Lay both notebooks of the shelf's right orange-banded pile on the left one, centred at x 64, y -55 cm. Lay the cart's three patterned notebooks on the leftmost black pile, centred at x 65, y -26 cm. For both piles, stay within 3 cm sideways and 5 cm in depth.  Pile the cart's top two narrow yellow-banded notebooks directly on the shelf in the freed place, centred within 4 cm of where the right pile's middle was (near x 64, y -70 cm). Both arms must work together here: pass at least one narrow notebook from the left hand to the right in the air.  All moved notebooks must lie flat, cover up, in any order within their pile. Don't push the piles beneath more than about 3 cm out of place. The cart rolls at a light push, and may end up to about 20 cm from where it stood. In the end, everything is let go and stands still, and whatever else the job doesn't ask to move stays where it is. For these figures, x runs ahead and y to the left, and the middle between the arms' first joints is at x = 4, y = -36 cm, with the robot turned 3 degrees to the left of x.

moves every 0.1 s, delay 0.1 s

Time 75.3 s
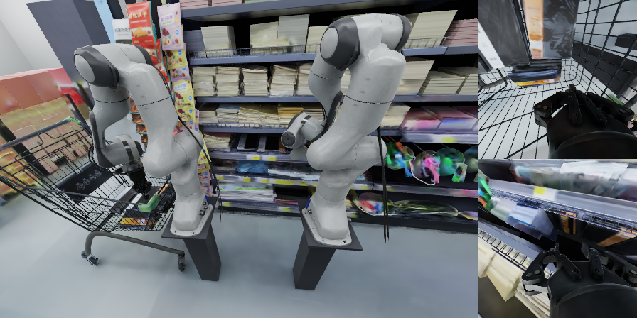C536 R599645483552548570416541535060e584509386 L367676407519592465593472476001e407515402

R496517489495502505500e495501505
R496517489495502505500e496501505
R495517489495501505500e497501505
R495517489496501505500e498501505
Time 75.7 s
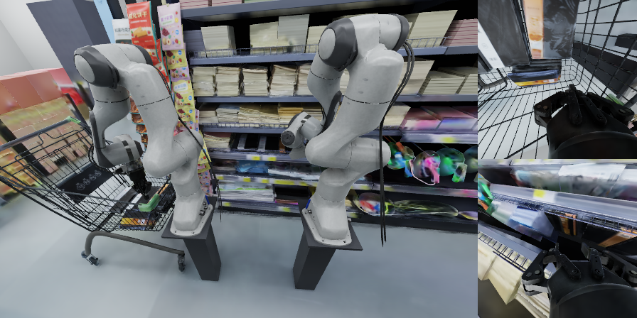C536 R600645483553550569416539536060e583509386 L367676407519592465593472476001e407515402

R494517489496501505500e498501505
R494516489496501505500e499501505
R493516489495500505500e500501505
R493515489495500504500e500501505
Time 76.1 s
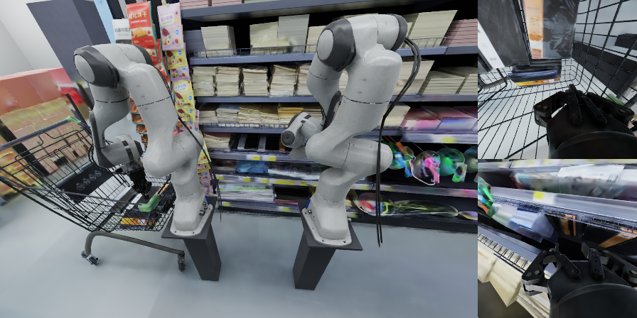C536 R600646483553550568415538537060e583510387 L367676407519592465593472476001e407515402

R493514490496500504500e501501504
R494512491497500503500
R497509493
R499507495
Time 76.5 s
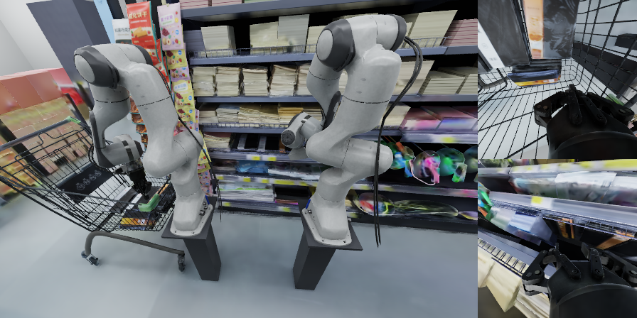C536 R598649481551554567414536536060e583510387 L367676407519592465593472476001e407515402

R500504496
R501501498
hold
hold
